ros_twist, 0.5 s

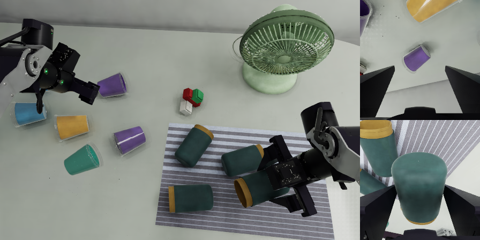R 330 -190 127, -3 36 -93, -92 -37 -11, 66. L 540 291 152, 43 -11 -89, 35 94 5, 87. Camera 146 -9 744, 47 5 -88, 9 -100 0

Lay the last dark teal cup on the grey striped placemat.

right_twist: {linear: {x: 0.005, y: -0.088, z: -0.135}, angular: {x: 0.01, y: -0.02, z: -0.10}}
right_gripper: {position: 0.025}
left_twist: {linear: {x: 0.000, y: 0.000, z: 0.000}, angular: {x: 0.00, y: 0.00, z: 0.00}}
left_gripper: {position: 0.088}
